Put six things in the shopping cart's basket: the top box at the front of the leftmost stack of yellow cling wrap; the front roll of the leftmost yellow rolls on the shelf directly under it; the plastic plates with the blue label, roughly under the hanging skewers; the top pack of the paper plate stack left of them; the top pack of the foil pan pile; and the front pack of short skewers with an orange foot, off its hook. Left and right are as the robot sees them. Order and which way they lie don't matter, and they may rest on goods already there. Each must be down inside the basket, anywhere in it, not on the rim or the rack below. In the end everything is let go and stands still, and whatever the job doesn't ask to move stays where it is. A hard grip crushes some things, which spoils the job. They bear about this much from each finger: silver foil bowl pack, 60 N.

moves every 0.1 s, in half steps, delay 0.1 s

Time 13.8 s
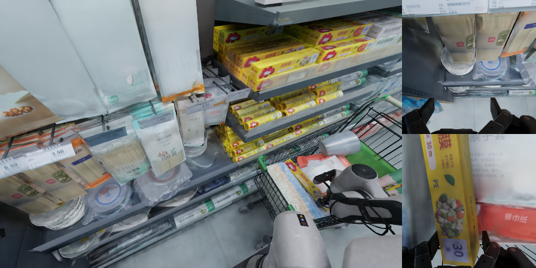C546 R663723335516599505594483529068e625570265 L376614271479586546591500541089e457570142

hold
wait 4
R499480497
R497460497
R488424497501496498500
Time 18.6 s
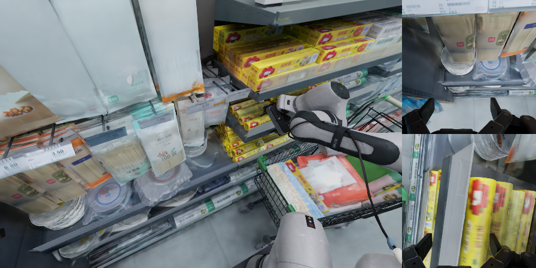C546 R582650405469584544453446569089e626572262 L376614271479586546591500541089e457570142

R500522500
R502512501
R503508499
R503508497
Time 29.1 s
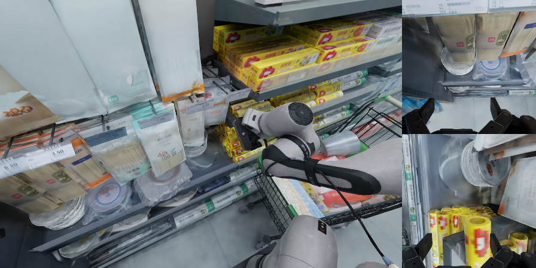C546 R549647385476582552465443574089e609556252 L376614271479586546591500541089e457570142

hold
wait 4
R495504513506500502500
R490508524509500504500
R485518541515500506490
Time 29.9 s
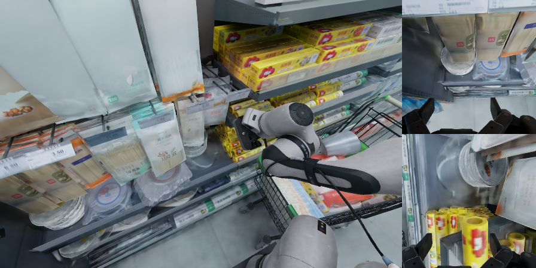C546 R548647387474580555466440572089e606554256 L376614271479586546591500541089e457570142

R482520549517500507490
R486518544515500506489
R488514534511500505500
R495504517506500502460
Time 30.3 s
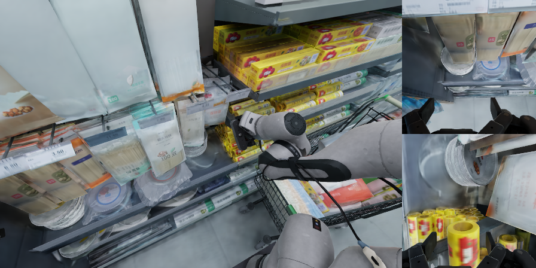C546 R544651395471573562469431566075e596549266 L376614271479586546591500541089e457570142

R500502506502502501460
R501500498500502500460
R501502498500500500460
R501502498500500500460
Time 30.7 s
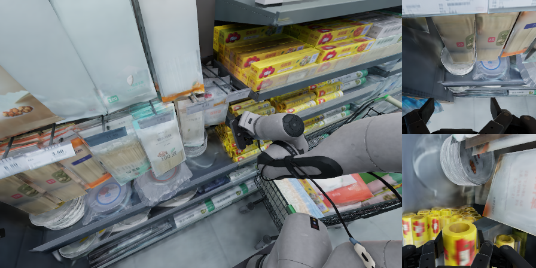C546 R544651396471572563469430565048e593548269 L376614271479586546591500541089e457570142

R501502498500500500460
R497482497500500500460
R493464495502500501460
R491430490506500502490
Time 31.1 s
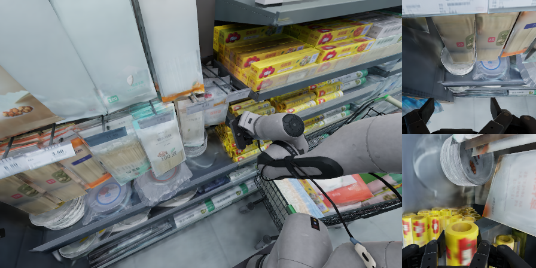C546 R543648396470572563469430565048e596549265 L376614271479586546591500541089e457570142

R494416482509500504490
R496428479507500503490
R499452482506500502490
R497480492
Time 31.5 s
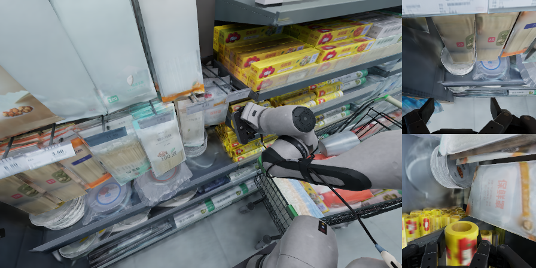C546 R543634393468567567471426561048e604552255 L376614271479586546591500541089e457570142

R496490498
hold
hold
hold
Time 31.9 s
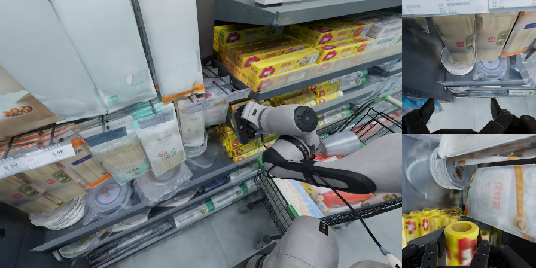C546 R542633392468567567471426561048e606554251 L376614271479586546591500541089e457570142

hold
R511494485500500496490
R520492467499500491490
R533490447496502488490
R540490439497504486490
R566496456493518491490
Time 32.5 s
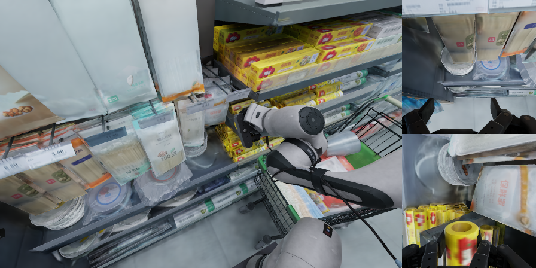C546 R548631384475571566466429562048e608557241 L376614271479586546591500541089e457570142

R589504472492530494490
R615514494489542500490
R620516504488550504490
R628526516488554504490
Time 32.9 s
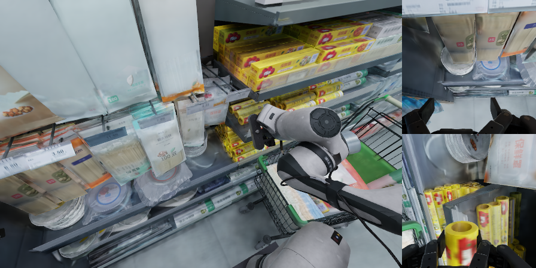C546 R571634381494576565487435575048e604558232 L376614271479586546591500541089e457570142

R622530520488552504490
R613546519489550506490
R616556513491550507490
R608572510491548505490
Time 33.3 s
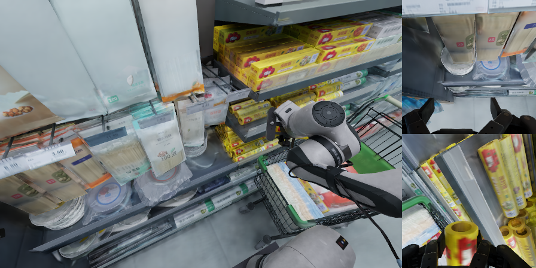C546 R596643383514582556521442579048e594551240 L376614271479586546591500541089e457570142

R601580512491544505490
R591588510491540505490
R589592509493540506490
R582598506494538504490
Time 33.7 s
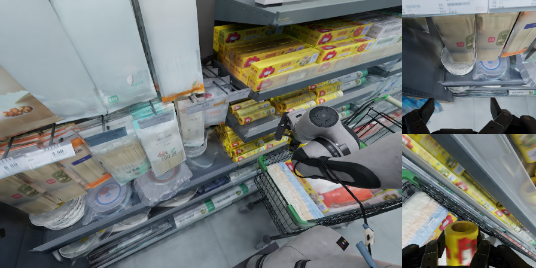C546 R617661384527586543547449571048e582545262 L376614271479586546591500541089e457570142

R569590507494532504490
R544558508497520503490
R546556504496520505490
R543546496497516503490
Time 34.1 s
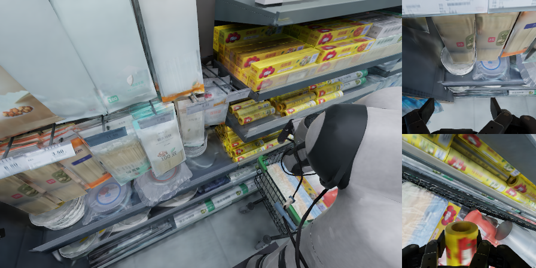C546 R628675384532588535562453563048e569546287 L376614271479586546591500541089e457570142

R562570497494524504490
R572586499494532508490
R594600498492536510490
R596592499492536514490
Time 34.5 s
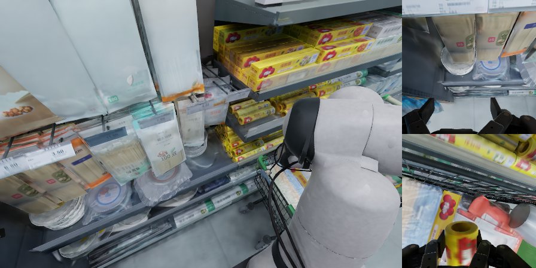C546 R643693382535591523576459550048e572555303 L376614271479586546591500541089e457570142

R590584498491536518490
R585570494491530518490
R576562495494524515490
R541556500499516508490
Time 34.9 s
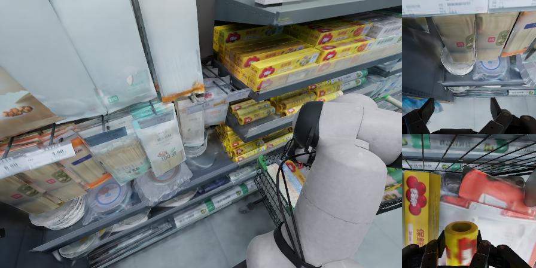C546 R660709379528596510590471532048e584566314 L376614271479586546591500541089e457570142

R526552500499510502490
R508548501500504496490
R503544503502500494490e508532523
R503520503502500494518e504516510
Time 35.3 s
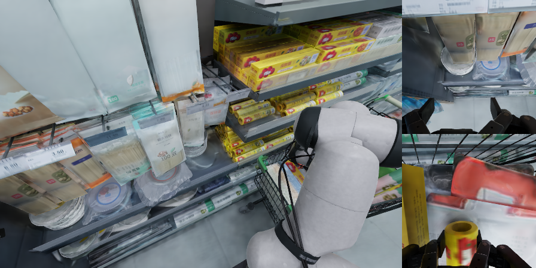C546 R663719380529595509591470528048e589573319 L376614271479586546591500541089e457570142

R503506499501500498518
R503502499500500500518
R503500499500500500512
hold
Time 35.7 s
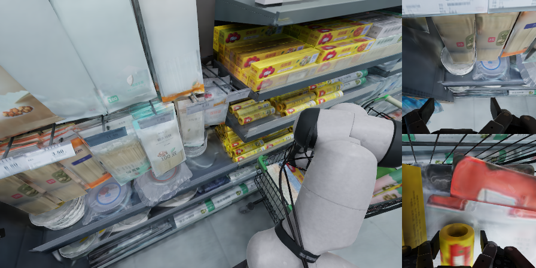C546 R663719379529595509591469528066e589574320 L376614271479586546591500541089e457570142

hold
hold
hold
R496480498
R491460496
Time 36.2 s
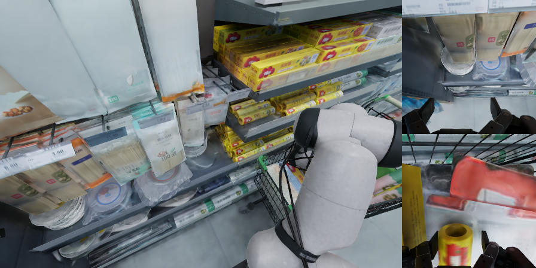C546 R664719380530595509591469528066e588572318 L376614271479586546591500541089e457570142

R472430489
R457418482
R424420475498500504500
R399426471
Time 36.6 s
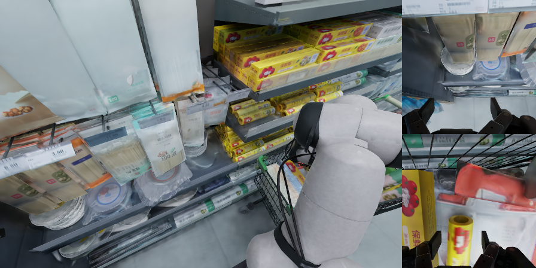C546 R656703378529595509591470529066e581562310 L376614271479586546591500541089e457570142

R384432467497500503500
R382434466497500503500
R382438466
R384438467499500502500
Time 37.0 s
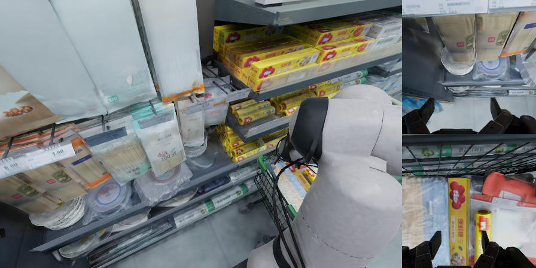C546 R631690372526596508591472530066e571550293 L376614271479586546591500541089e457570142

R379446467501498498500
R376452470502496494500
R375466472506494490500
R372474475510492487500
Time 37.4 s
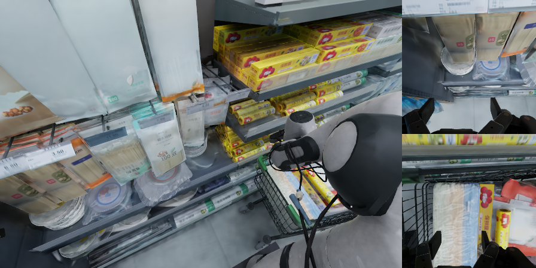C546 R606680367529595511589469532066e572543273 L376614271479586546591500541089e457570142

R370486479512492481500
R368492480514490478500
R369502482518488473500
R372506484520488472500
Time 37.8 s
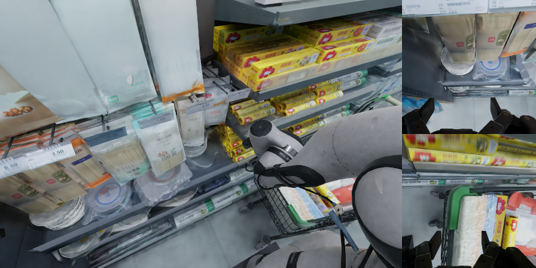C546 R578678363541588523581453536066e570542264 L376614271479586546591500541089e457570142

R373510482525486471500
R371510483524484473500
R371510477528480475500
R373506473529478477500
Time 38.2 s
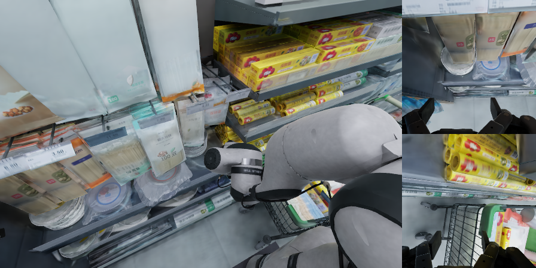C546 R551680359553573543565433535066e560542267 L376614271479586546591500541089e457570142

R372502469532474481500
R374502465533472483500
R375498461535468484500
R375496457536466487500
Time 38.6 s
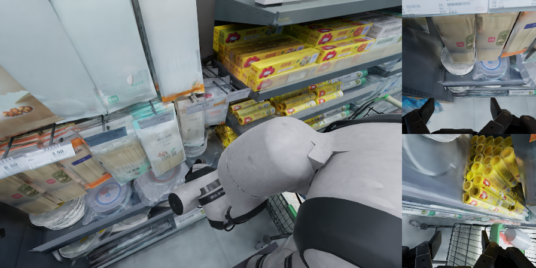C546 R524680351548553569548417530066e547544271 L376614271479586546591500541089e457570142

R376494455537464489500
R377492453537462489500
R379492448536460491500
R378490445535460493500
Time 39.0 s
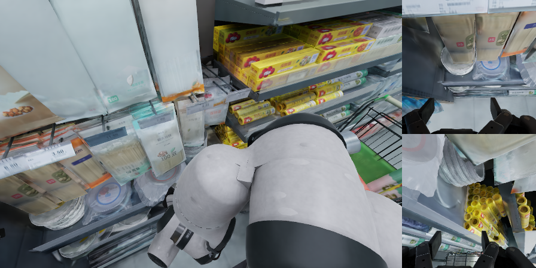C546 R498678341528529592534408519066e529550274 L376614271479586546591500541089e457570142

R378488445537458494500
R377488447537458494500
R376488449537456494500
R375484451537458494500
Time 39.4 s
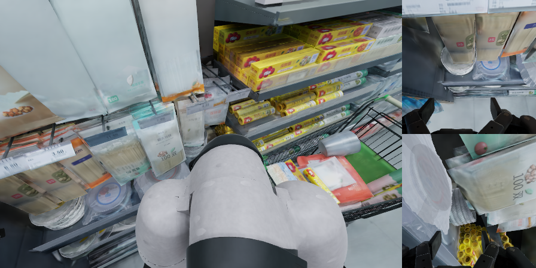C546 R472675329498502600525403503066e512561272 L376614271479586546591500541089e457570142

R376482455539458495500
R374484459540458493500
R373482467540458493500
R373478473540458493500e457554469
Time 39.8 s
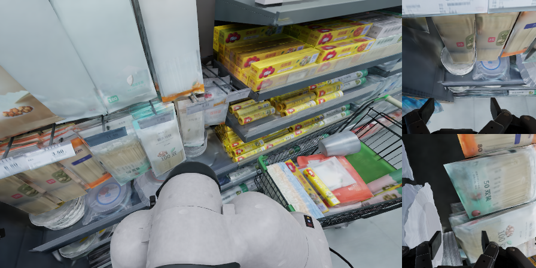C546 R446671320466475591523404482066e498574268 L376614271479586546591500541089e457570142

R371472488542460493505e463550474
R370470496544460494505
R381470511540464497506
R391472518538468496500
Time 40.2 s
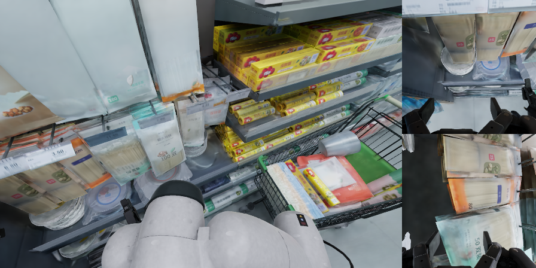C546 R420665318442453567527412461071e492583264 L376614271479586546591500541089e457570142

R421478513528478496500
R442486504519484497500
R475496498507494499500
R492498499
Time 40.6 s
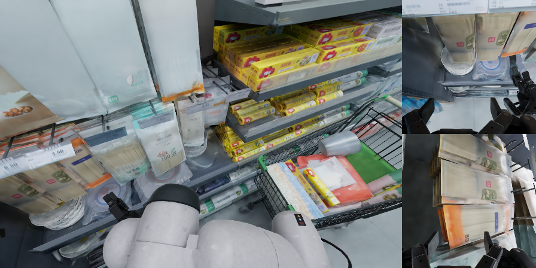C546 R407661320434445551531418452073e489588265 L376614271479586546591500541089e457570142

hold
hold
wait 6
R487494516504500502500
R474488531508498506500
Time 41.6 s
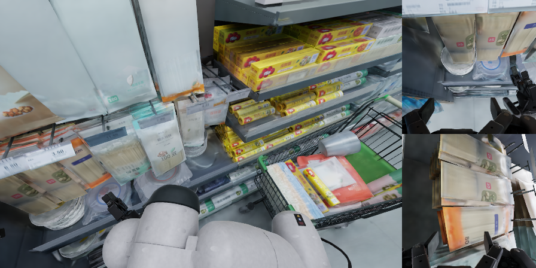C546 R407661321435444552531418452073e489589265 L376614271479586546591500541089e457570142

R457482545512498507500
R455482551510498506500
R467470534508498506500e494516489
R479460519508498506500e498500478
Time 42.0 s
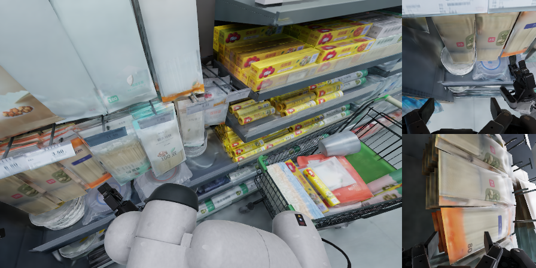C546 R400655330438437547536424446073e487593266 L376614271479586546591500541089e457570142

R498468488510502506492
R510480472512506507492
R521490459518510509481
R524496452521512513487
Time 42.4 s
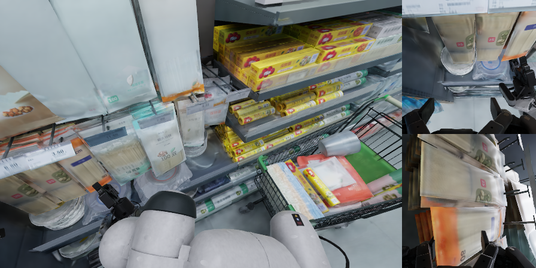C546 R401650326443430543537431438063e486595262 L376614271479586546591500541089e457570142

R522500446521512513469
R520502446521514513478
R519498454520512510464
R519496460518508509472
